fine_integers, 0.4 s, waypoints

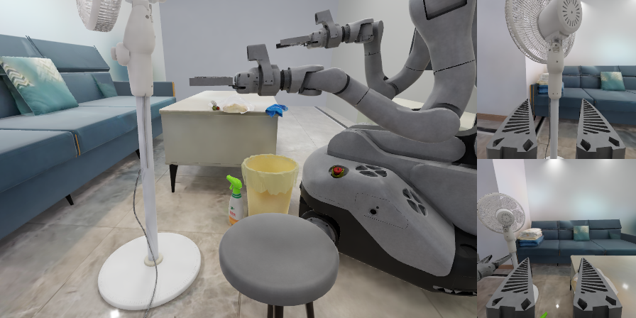R 503 71 782, 77 61 -15, 62 -79 -2, 119. L 492 547 654, 73 68 -2, 68 -73 -1, 119. Camera -66 1034 687, 59 -73 -35, -77 -64 0
50252,7110,78238,-19915,-6711,-16938,11933,49151,54747,65378,-17969,-7047,-17658,11852

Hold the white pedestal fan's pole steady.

50959,17970,83422,-18181,-7768,-16469,11908,49858,55659,65726,-17607,-7272,-17682,11852
